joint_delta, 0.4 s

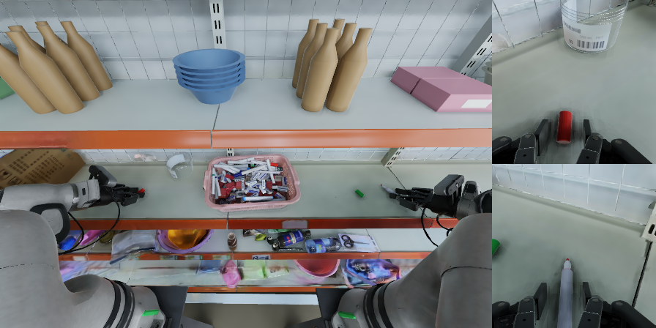R joints 47 -79 -121 -133 -32 154 -88, 400 -613 15, 70 44 -56, 52 -85 -1, 45. L joints -48 -79 126 -147 81 159 44, 401 464 13, 58 -42 -70, -59 -81 0, 45. Camera -29 2 622, 70 1 -71, 1 -100 -1

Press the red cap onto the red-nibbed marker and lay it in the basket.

R498498501500493500505501 L498500500501501501497499
